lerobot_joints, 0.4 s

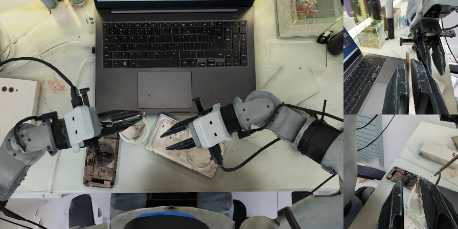R joints -107 -76 112 -24 80 -24 50, 175 4 184, -32 89 -31, 93 36 9, 17. L joints 54 104 67 -34 -96 5 -41, 215 59 232, 25 -95 -18, -97 -25 1, 3. Camera 161 6 862, 9 -1 -100, 0 -100 1
{"right_j1.pos": -107.4, "right_j2.pos": -75.8, "right_j3.pos": 112.3, "right_j4.pos": -24.0, "right_j5.pos": 79.8, "right_j6.pos": -24.4, "right_j7.pos": 50.2, "right_grip.pos": 21, "left_j1.pos": 54.0, "left_j2.pos": 103.9, "left_j3.pos": 66.9, "left_j4.pos": -33.8, "left_j5.pos": -96.3, "left_j6.pos": 4.9, "left_j7.pos": -40.9, "left_grip.pos": 3}

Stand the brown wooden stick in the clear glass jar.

{"right_j1.pos": -107.4, "right_j2.pos": -75.8, "right_j3.pos": 112.3, "right_j4.pos": -24.0, "right_j5.pos": 79.8, "right_j6.pos": -24.4, "right_j7.pos": 50.2, "right_grip.pos": 22, "left_j1.pos": 58.1, "left_j2.pos": 104.0, "left_j3.pos": 61.1, "left_j4.pos": -34.3, "left_j5.pos": -90.4, "left_j6.pos": -3.5, "left_j7.pos": -41.3, "left_grip.pos": 0}
